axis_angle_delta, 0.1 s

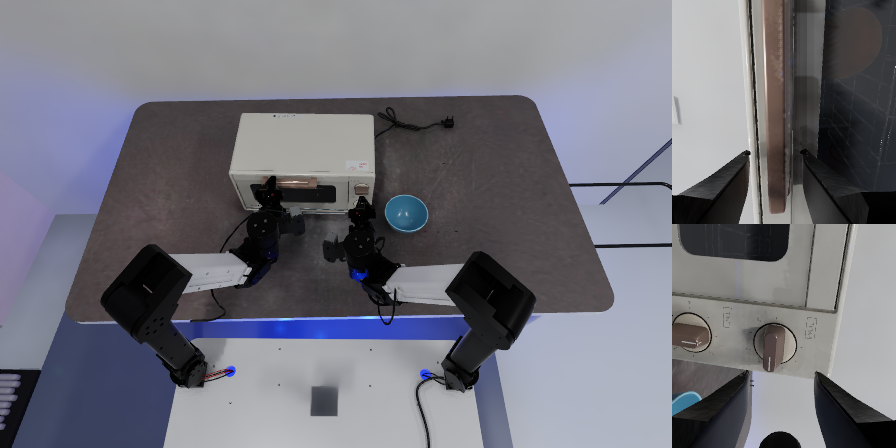R 361 -89 168, 99 -2 -14, 14 6 99, 40. L 410 128 186, 100 0 -4, -4 0 -100, 33. Camera -128 -34 917, 50 1 -86, 1 -100 -1

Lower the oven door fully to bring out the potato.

right position: 0.0 0.0 0.0; gripper: 4.0
left position: 0.2 -0.1 -0.1; rotation: 0.92 0.39 0.03 0.4; gripper: 0.0
